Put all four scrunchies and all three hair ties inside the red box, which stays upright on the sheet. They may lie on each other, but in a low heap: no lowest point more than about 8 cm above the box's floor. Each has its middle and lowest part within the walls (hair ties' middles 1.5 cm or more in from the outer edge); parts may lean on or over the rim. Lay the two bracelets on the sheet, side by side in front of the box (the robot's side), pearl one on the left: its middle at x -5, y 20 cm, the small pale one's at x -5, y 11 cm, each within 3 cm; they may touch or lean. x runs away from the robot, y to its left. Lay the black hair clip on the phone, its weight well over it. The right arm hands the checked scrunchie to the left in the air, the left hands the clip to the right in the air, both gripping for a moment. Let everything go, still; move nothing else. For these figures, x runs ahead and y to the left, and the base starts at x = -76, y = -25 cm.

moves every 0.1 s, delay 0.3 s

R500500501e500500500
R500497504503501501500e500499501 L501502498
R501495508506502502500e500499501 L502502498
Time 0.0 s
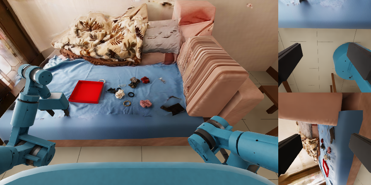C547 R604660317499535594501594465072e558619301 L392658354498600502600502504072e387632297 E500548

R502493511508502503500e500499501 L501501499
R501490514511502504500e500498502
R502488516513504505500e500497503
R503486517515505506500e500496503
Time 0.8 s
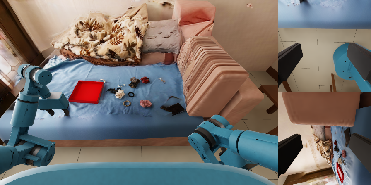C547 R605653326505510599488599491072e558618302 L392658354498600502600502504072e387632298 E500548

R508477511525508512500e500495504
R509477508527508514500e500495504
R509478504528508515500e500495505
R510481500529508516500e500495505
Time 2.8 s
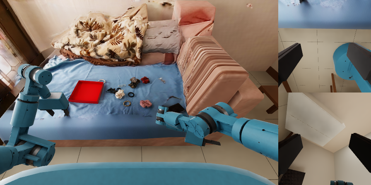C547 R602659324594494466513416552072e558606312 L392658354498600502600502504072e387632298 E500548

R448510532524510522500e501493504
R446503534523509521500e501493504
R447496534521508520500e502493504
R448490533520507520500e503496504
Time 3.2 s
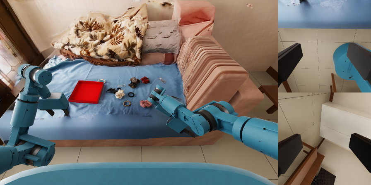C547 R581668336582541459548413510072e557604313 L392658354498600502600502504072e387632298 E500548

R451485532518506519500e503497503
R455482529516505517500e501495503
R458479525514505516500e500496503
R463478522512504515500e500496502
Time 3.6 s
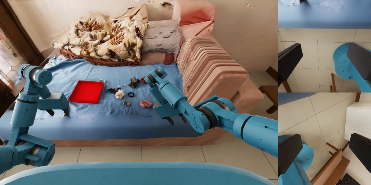C547 R556667349558575468573435478072e557602314 L392658354498600502600502504072e387632298 E500548

R467478519511503513500e501497502
R472479516509502511500e500497502
R477481512508502509500e500497501
R482484509506502507500e501498501
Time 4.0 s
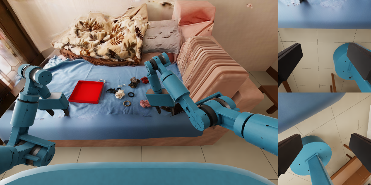C547 R539658359536592482583460462072e557600315 L392658354498600502600502504072e387632298 E500548

R487488507504500505500e500498501
R493493504502500503500e500499500
R498497502e500500500
hold
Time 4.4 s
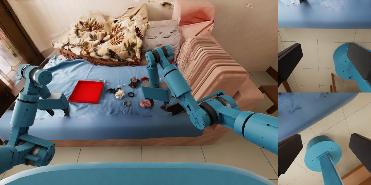C547 R529651364523597490586475456072e557599316 L392658354498600502600502504072e387632298 E500548

hold
hold
hold
B505502499
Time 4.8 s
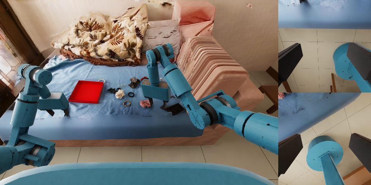C547 R528650365521597491587477456072e557599316 L392658354498600502600502504072e386632298 E500548

B509504499
B513506498
B516508498
B517509498
B517509498
B517509498
B517509498
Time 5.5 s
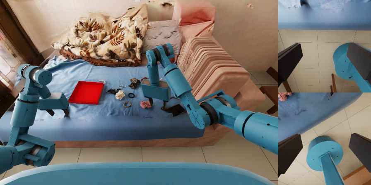C547 R527655366521597492587477455072e556603317 L390663355498600502600502503072e385637299 E500548

B517509498
B517509498
B518509498
B518508498
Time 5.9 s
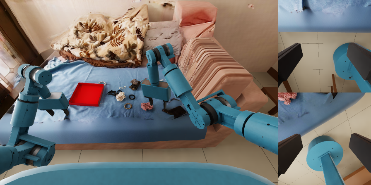C546 R528647367521597492587477456072e557595318 L392655354498600502600502505072e387629298 E500548

B517508498
B517509498
B517509498
B517509498
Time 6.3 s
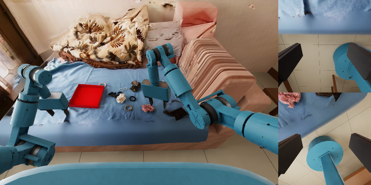C548 R528651363521597492587477456072e557600314 L392659352498600502600502504072e386633296 E500548

B517509498
B517509497
B517509497
B517509498
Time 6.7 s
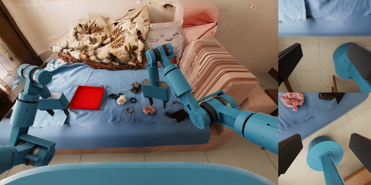C548 R527651360521597491586477454072e556600311 L391659351498600502600502502072e385633295 E500548

B517509498
B517508498
B517508498
B518508498
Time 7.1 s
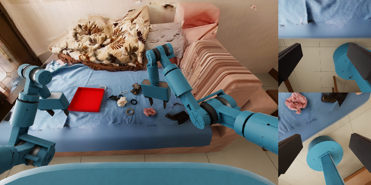C548 R533649363521597492587477455072e562597314 L397657352498600502600502503072e392631296 E500548

B518509497
B518509497
B517509498
B517509498
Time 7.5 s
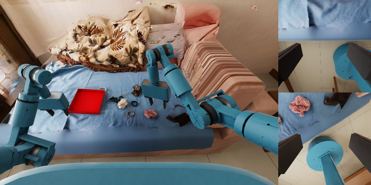C548 R528649359521597492587477456072e557597310 L391657347498600502600502504072e387631290 E500548

B517509498
B517509498
B517509498
B517509498
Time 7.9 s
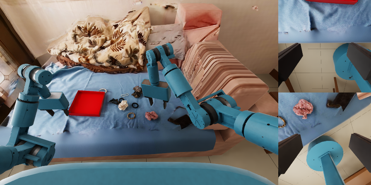C547 R530651364521597491586477455072e558600315 L393659353498600502600502503072e388633297 E500548

B517509498
B517509498
B517509498
B517509498
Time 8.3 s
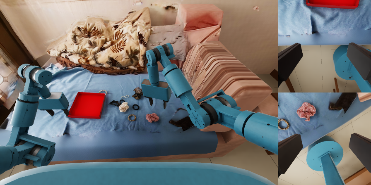C547 R527650365521597492587477455072e556599316 L391658355498600502600502503072e385632299 E500548

B517509497
B517508497
B517508498
B517508498
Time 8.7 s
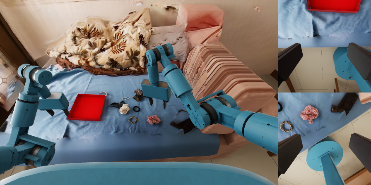C548 R529646360521597492587477456072e558595312 L392654349498600502600502504072e387628292 E500548

B517509498
B517509498
B518509497
B518509498
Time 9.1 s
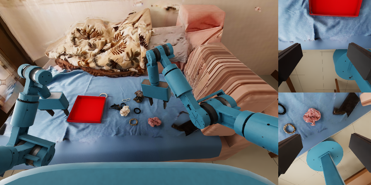C547 R528650365521597492587477456072e557598317 L392658354498600502600502504072e387632298 E500548

B518509498
B517509498
B517509498
B517509498
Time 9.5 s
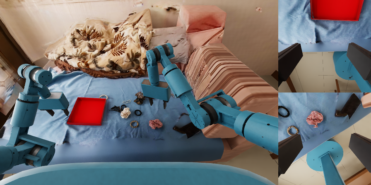C547 R528649363521597492586477455072e557598314 L392657353498600502600502503072e386632297 E500548

B517509498
B517509497
B513507498
B508504499
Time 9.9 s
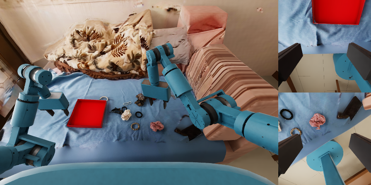C547 R532653364521597492587477456072e561601316 L395661353498600502600502504072e391635296 E500548

hold
hold
hold
hold
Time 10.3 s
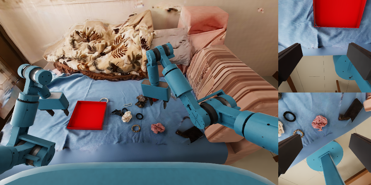C547 R526653365521597492587477455072e555601316 L390660354498600502600502503072e385635298 E500548

R501507499501503502500
R503514499501506504500
R506527498500511507500
R507538497501516510500
R510549496500521512500e528540485
R511556495498524514500e531542481
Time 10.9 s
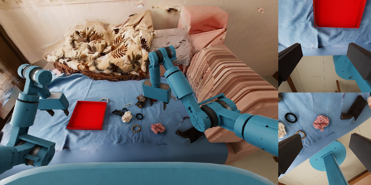C547 R527656365516598492584482449072e558606314 L390660354498600502600502503072e385635298 E500548

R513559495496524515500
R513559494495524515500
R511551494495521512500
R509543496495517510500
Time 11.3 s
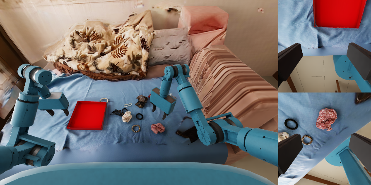C547 R530678364493599490565497424072e567622307 L390660354498600502600502503072e385635298 E500548

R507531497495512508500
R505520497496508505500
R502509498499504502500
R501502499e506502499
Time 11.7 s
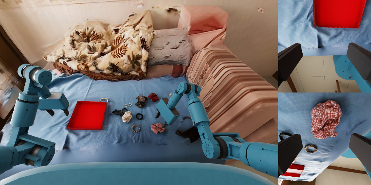C547 R534698362472595488541501409072e573633299 L390660354498600502600502503072e385635298 E500548

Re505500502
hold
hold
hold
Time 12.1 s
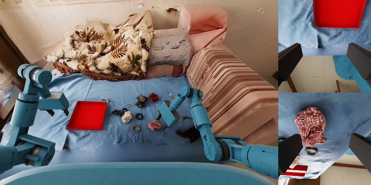C547 R535701362468594488535500406072e575635298 L390660354498600502600502503072e385635298 E500548

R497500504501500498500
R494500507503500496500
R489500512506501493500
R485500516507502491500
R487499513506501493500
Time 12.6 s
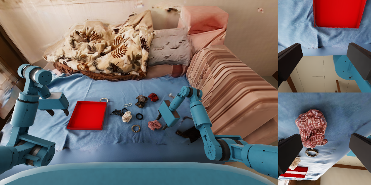C547 R535702363470595489535501406072e575634298 L390660354498600502600502503072e385635298 E500548

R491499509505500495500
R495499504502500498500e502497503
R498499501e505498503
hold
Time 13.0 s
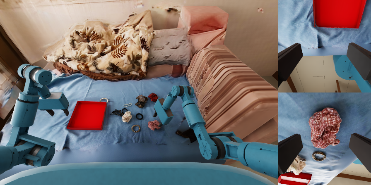C547 R530702369480598499534506406072e570632299 L390660354498600502600502503072e385635298 E500548

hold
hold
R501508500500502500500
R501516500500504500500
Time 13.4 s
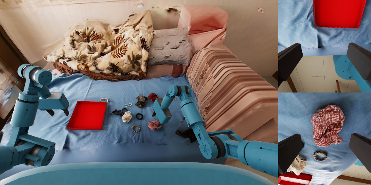C547 R528701369481598500534506406072e570631299 L390660354498600502600502503072e385635298 E500548

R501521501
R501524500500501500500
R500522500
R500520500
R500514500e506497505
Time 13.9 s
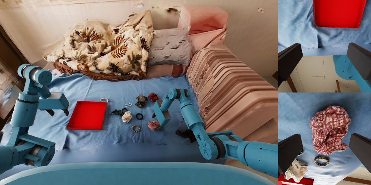C547 R528708370481598501530507405072e570632299 L390660354498600502600502503072e385635298 E500548

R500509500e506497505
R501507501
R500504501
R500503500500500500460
